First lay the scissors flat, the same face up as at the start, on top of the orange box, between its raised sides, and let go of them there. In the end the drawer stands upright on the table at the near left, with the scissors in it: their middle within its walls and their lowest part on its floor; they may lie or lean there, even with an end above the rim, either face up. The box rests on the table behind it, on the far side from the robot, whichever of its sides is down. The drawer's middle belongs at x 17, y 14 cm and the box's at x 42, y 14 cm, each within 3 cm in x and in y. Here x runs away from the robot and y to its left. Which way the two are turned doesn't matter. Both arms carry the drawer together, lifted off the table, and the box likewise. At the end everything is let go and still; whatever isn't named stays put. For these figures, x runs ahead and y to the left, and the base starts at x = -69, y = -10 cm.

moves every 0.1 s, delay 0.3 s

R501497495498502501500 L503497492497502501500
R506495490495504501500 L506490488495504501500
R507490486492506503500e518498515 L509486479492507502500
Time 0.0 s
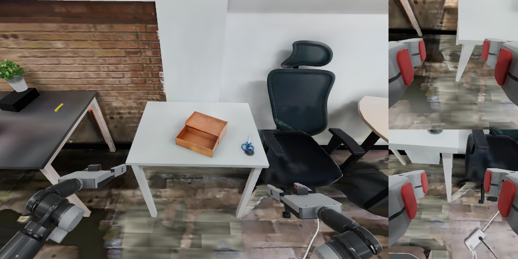C543 R599695361502569572600496501104e601628227 L395691387502568573600499498104e387626251 E500543

R507488482489507504500e524497522 L511484471489509503500
R510484479488508503500 L514480465487512503500
R509482477487510504500 L515478461485513502500
R509482476487511504500 L515478460485514501500
R507481477487512504500e496493540 L515478461486514501500
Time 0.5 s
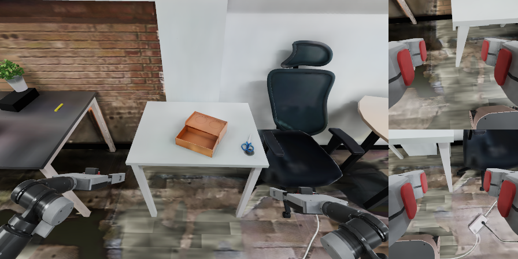C543 R600692353504579561600501491106e605628234 L399689372506580559599503486105e382624255 E500543

R507482477487512503500e493490540 L514479461487514500500
R509481478488511502500 L515480461487515499500
R507484481490510502500 L513482468489513498500
R506487483491509501500 L511484474491511498500
R505491487493507500500 L508488482494507498500
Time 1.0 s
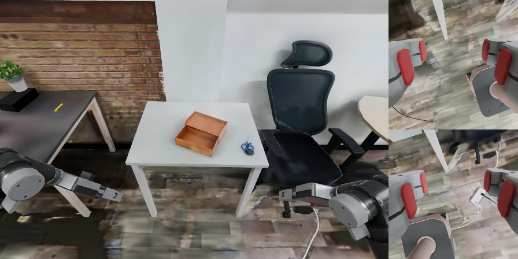C543 R603683340508592538595504470106e601625253 L406681347516594529592496460106e375617268 E500543

R504493492495505500500 L507491490496505498500
R504497495497502500500e492497506 L504494497499503499500
R503499498e494500501 L502496502
R502500498 L501497504
R503500498 L501497504
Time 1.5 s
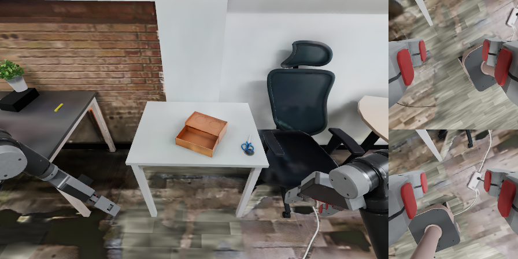C543 R605678333510596524591501458106e597620265 L410676335522597512584487448106e374611275 E500543

R503500498 L502497504
R503500498 L502497504
R502500499 L501498502
hold
hold
hold
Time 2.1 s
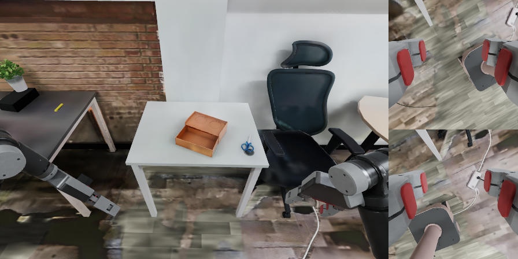C543 R605678333510597523591501458106e596620266 L410676335522597513584487448106e374611276 E500543

B505501501
B510502501
B514503501
B517504500
B518504500
B519504500
B519504500
B519504501
B519505501
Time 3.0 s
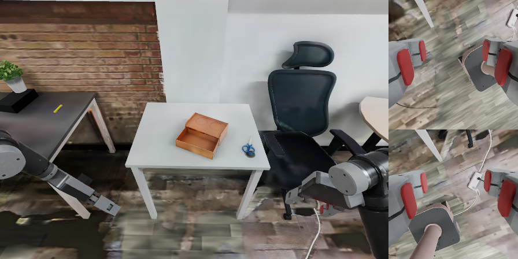C543 R605678333510597523591501458106e596620265 L410675335522597513584488448106e374611275 E500543

B519505501
B519505500
B519505500
B519505501
B518504501
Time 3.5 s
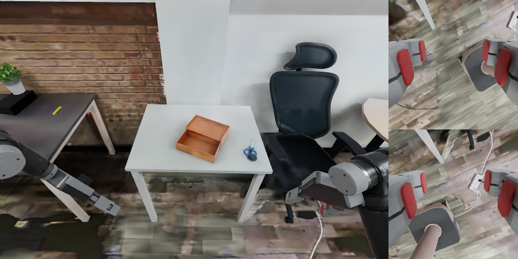C543 R605678333510597523591501458106e596620265 L410675335522597513584488448106e374611275 E500543

B518504501
B518504501
B519505501
B519505500
B519505500
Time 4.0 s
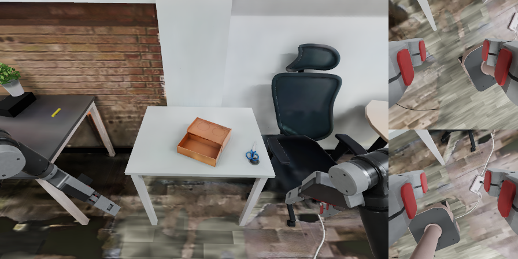C543 R605678333510597523591501458106e596620265 L410675335522597513584488448106e374611275 E500543

B519505501
B519504501
B519504500
B519504500
B519505501
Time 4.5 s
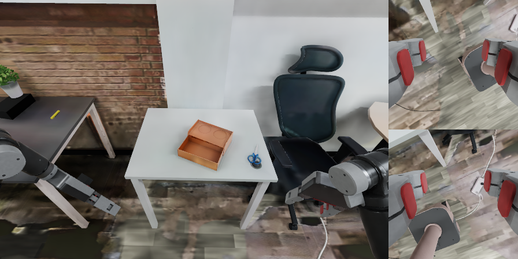C543 R605678333510597523591501458106e596620265 L410675335522597513584488448106e374611275 E500543

B519505501
B519505501
B518505500
B518505500
B518504501
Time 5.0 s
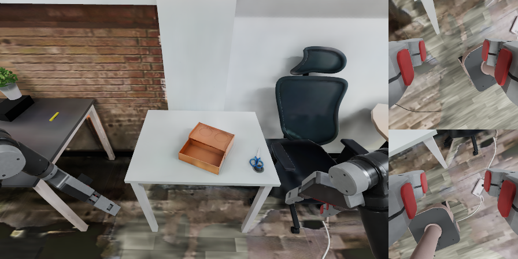C543 R605678333510597523591501458106e596620265 L410675335522597513584488448106e374611275 E500543

B519504501
B519504501
B519505500
B519505500
B519505500
